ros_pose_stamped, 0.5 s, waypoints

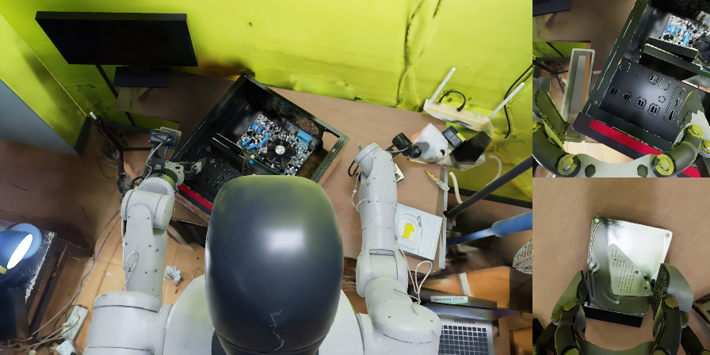R 521 -364 32, 27 -33 -90, -77 -63 0, 73. L 457 251 268, 80 -11 -59, -15 -99 -2, 121. Camera 6 -10 1352, 34 2 -94, 4 -100 -1
right_pose: {position: {x: 0.5209, y: -0.3640, z: 0.0319}, orientation: {x: 0.882, y: -0.417, z: 0.198, w: 0.094}}
right_gripper: {position: 0.0730}
left_pose: {position: {x: 0.4574, y: 0.2511, z: 0.2680}, orientation: {x: 0.890, y: -0.069, z: 0.450, w: 0.024}}
left_gripper: {position: 0.1206}

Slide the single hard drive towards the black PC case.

right_pose: {position: {x: 0.5173, y: -0.3648, z: 0.0322}, orientation: {x: 0.862, y: -0.471, z: 0.159, w: 0.101}}
right_gripper: {position: 0.1044}
